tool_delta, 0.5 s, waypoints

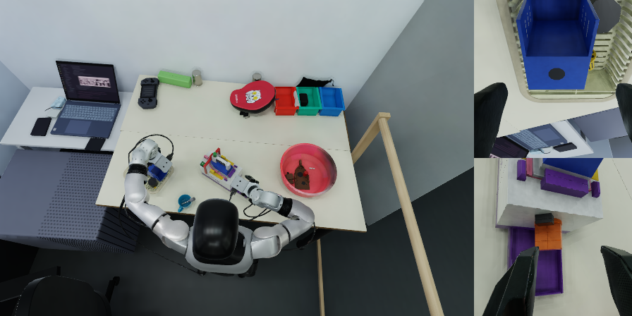R 45 974 403, -35 66 66, 51 -46 73, 43. L -345 945 476, -22 97 13, -49 1 -87, 73. Camera 1083, 2 88 47, 100 -2 0

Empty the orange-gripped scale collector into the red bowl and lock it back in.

R506506489501498500501 L500500500500502500501
